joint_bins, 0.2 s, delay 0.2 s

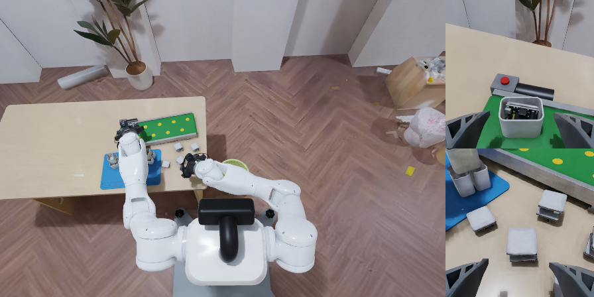R joints -47 -79 14 -91 66 40 -33, 422 192 84, 49 56 -67, 75 -66 0, 58. L joints 63 -61 -90 -62 -34 34 16, 618 512 106, 75 38 -55, 45 -89 0, 60. Camera -83 3 1227, 46 1 -89, 0 -100 -1

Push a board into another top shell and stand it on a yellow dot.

131 128 124 128 133 125 126 175 180 134 111 76 121 131 115 182
